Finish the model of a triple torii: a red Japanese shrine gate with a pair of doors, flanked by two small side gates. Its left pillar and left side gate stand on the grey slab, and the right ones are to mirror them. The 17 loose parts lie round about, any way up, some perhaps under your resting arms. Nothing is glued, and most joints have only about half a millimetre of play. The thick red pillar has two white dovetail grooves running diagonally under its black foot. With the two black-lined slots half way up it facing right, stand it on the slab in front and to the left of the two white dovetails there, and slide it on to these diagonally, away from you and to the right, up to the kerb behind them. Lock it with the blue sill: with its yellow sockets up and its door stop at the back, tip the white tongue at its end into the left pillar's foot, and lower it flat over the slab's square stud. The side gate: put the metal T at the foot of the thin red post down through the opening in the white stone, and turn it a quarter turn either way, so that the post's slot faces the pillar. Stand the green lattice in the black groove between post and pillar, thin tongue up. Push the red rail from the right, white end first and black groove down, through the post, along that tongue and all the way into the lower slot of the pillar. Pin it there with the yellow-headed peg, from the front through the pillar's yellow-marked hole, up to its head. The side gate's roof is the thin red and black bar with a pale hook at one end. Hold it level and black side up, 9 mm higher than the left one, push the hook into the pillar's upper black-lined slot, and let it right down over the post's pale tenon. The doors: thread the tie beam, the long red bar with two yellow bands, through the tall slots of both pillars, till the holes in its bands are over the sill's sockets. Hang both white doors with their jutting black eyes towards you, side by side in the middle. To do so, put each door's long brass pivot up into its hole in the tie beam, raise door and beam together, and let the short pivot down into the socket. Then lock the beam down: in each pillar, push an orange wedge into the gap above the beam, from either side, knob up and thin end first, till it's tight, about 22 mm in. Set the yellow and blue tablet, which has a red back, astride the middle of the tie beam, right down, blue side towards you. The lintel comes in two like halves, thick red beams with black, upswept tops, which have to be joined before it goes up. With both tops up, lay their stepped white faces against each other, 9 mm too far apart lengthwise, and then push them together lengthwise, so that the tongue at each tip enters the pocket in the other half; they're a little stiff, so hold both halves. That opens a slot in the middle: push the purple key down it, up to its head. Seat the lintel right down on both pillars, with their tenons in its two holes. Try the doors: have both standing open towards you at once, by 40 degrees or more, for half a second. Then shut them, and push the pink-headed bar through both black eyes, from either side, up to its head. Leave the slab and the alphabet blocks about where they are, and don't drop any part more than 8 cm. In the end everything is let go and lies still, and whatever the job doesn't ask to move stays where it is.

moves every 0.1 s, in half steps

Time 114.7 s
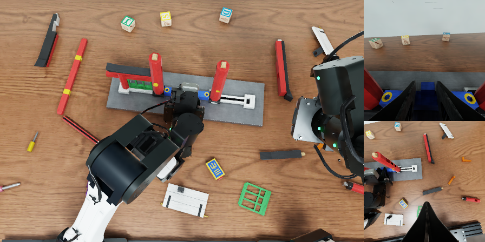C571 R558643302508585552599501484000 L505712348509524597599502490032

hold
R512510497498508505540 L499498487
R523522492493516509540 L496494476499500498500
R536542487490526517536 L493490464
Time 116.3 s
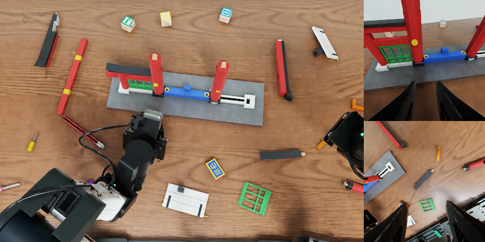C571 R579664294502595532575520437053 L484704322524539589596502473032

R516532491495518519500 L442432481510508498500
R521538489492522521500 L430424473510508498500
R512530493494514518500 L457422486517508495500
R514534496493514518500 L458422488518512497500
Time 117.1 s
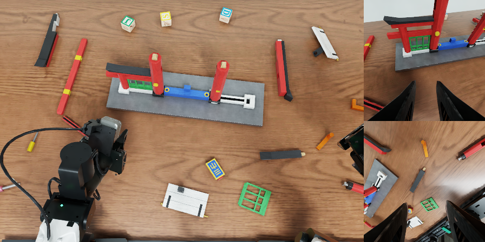C571 R588673290494597525555524420053 L464696312532549581593497464032

R517538493493516518500 L454400509519520503500
R525544492492520521500 L439392509520522507500
R515534494494514518500 L464396513527522508500
R515534494494514518500 L463400516528526510500
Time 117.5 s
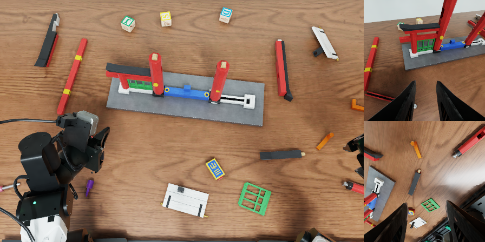C571 R592678289490597522544524414053 L455689311539550577591493459032

R517536493493518520500 L450410515520526511500
R524544490492522521500 L431404521519526514500
R513534494494516518500 L453414522525524518500
R513532494494516518500 L452414525528524521500
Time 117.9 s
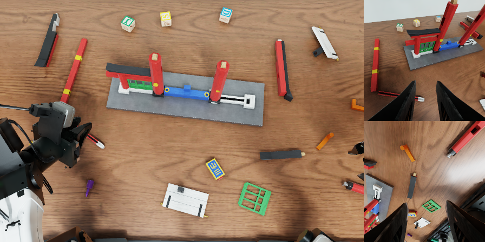C571 R596683287485597519533523409053 L447681311548552570586487451032

R517536493493518520500 L442414523524524520500
R524544490492524523500 L424412530521522524500
R514536492494518518500 L441426530527520528500
R520540491493524520500 L462446523530516529500
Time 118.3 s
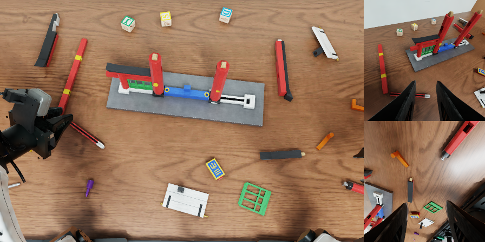C571 R600688285480596517522521405053 L439673314555552565581486443032

R528548488491530525500 L480464513526510526500
R539562483487538532500 L482472510520504522500
R539564483486540534500 L482474510517500519500
R539562483487540532500 L481474510513498516500
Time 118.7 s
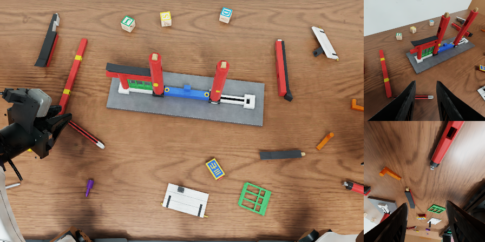C571 R608697282469594514500515401053 L439672314556551566579491440032

R538556488488540529500 L481476510513498516500
R529536496493528520500 L484478509513498514500
R529528501496526517500 L491486504508498509500
R535522505498524512500 L494490501503498507500
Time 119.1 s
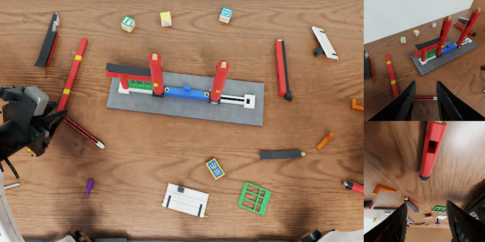C571 R611704279460591513484507401053 L437670315553550568580498439032

R536524502497526512500 L496496500
R529522503497522512500
R527518506499520509500
R522514506501516508500
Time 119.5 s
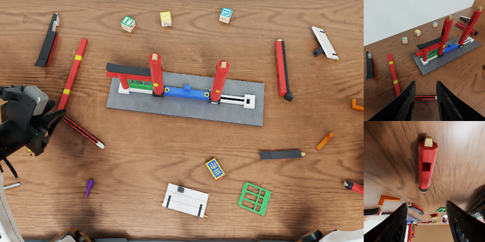C571 R615708278457589514474502403053 L437669315552551569580500440032

R522512506501514508500
R520512507501514508500
R519512505501514508500
R518512506499514507500
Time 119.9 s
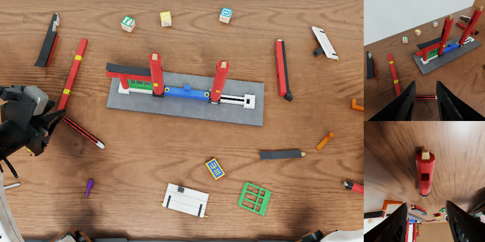C571 R617710278455588515469500405053 L437669315552551569580500440032

R516508506501510506500
R510504509502508504500
R508500508503506503500
R508500508503506503500
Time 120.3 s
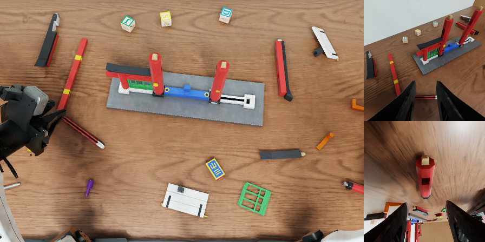C571 R618711278454588515468499405053 L437669315552551569580500440032

R508500508503506503500
R508500508503506503500
R504500505
hold
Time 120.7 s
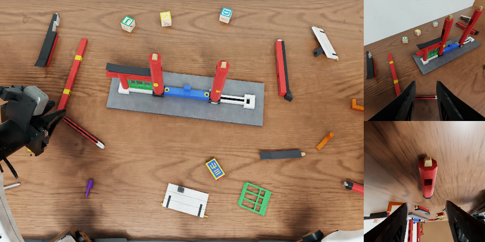C571 R619711278454587517465500406053 L437669315552551569580500440032

hold
hold
hold
hold
hold
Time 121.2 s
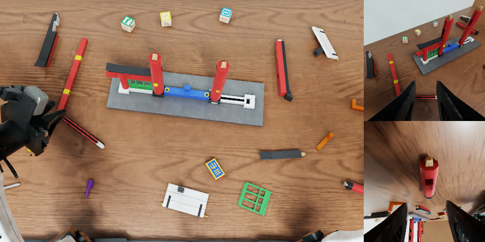C571 R619711279454587518465500406053 L437669315552551569580500440032

L529508496500506500523
L559514490498514501523
L558518488497512499510
L564526488495512498500
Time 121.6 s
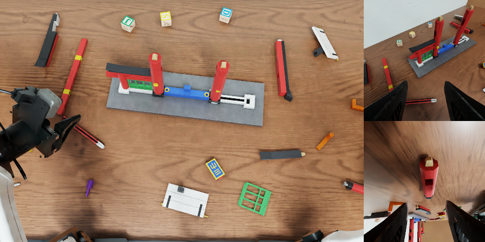C571 R619711279454587518465500406053 L444669314555550567576503435054

L571534487493514499500
L585538481490516498500
L561532485490510498500
L559532486488510498500
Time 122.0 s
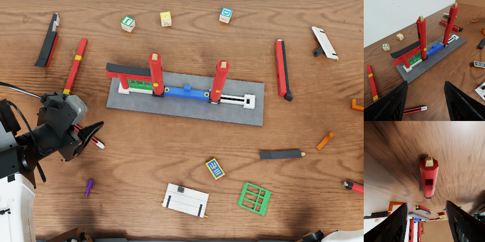C571 R619711279454587518465500406053 L456672312561551561569504428054

L566534487488512498500
L581538481489514500500
L558532484491508499500
L556534485488506498500
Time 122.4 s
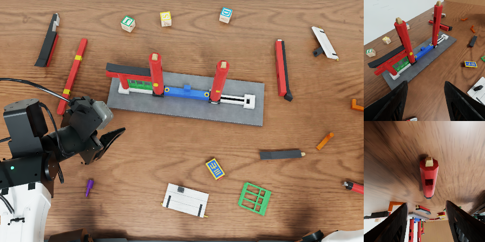C571 R619711279454587518465500406053 L467675310566551555562504422054

L564536486489508500500
L579542481489512500500
L555536485489506500500
L553538486487504501500
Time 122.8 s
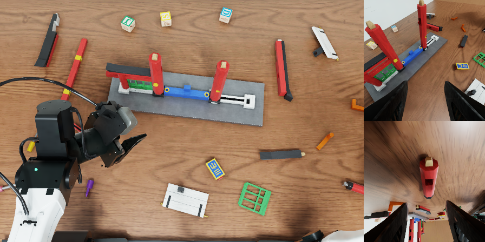C571 R619711279454587518465500406053 L479678308571551549555504416054

L564536486490508502500
L577540482490512502500
L553542486486506502500
L551548487485504504500
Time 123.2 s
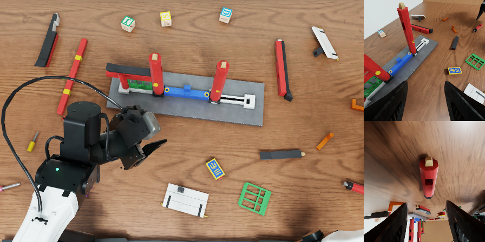C571 R619711279454587518465500406053 L490679305575551542547504412054

L562548487489506505500
L575550483489510505500
L550548485487504506500
L551548487487504506500
